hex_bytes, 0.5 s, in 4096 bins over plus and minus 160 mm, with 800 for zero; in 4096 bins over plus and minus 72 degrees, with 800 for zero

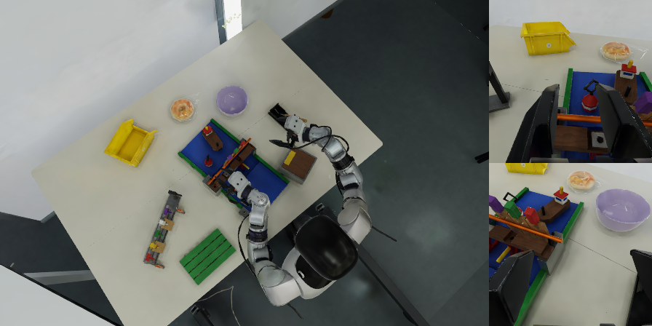R 112 1045 449, -86 42 30, 32 -2 95, 82. L -84 1062 291, -79 17 59, 60 3 80, 30. Camera 1215, 0 95 30, 100 0 0

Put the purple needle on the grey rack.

8008008008008008000007E792D7CD7E0821818A29
